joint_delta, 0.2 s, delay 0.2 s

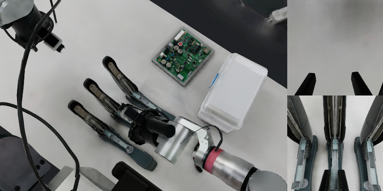R joints -88 -33 93 -95 -65 31 -89, 273 112 86, -1 57 -82, 100 2 0, 11. L joints -85 107 -94 -89 -68 -58 2, 298 514 210, 0 0 -100, -100 -1 0, 59. Camera 142 -11 1090, 22 16 -96, 58 -81 0

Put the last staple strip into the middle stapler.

R510508506517500491493489 L500500500500500500500501
